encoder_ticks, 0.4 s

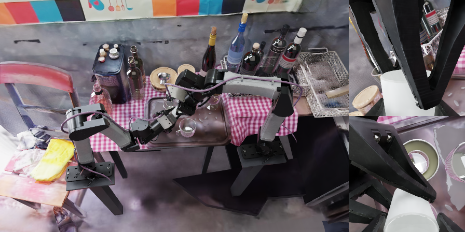R joints 69 93 89 -56 0 0, 145 -25 221, 18 45 -88, 93 -36 1, 37. L joints -78 101 29 76 -21 28, 150 -11 194, 55 -83 7, -73 -52 -44, 34. Camera -446 76 1081, 54 -7 -84, -13 -99 0
2833,3112,3056,1409,2051,2046,37,1158,3192,2379,2908,1805,2365,34

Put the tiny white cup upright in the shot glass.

2834,3111,3058,1407,2052,2046,0,1158,3192,2379,2908,1805,2366,50
